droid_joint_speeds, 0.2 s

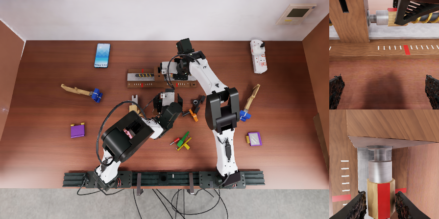R joints 18 138 116 -48 -12 -74, 511 -46 64, 26 30 -92, 96 3 28, 29. L joints -47 122 49 40 -37 -24, 396 -15 40, 90 -7 -43, -5 -100 4, 88. Camera 38 5 903, 31 0 -95, 0 -100 0

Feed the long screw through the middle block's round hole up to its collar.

[0.05, 0.05, 0.08, -0.03, 0.01, 0.03, 1.00, 0.00, 0.00, 0.00, 0.00, 0.00, 0.00, 0.00]
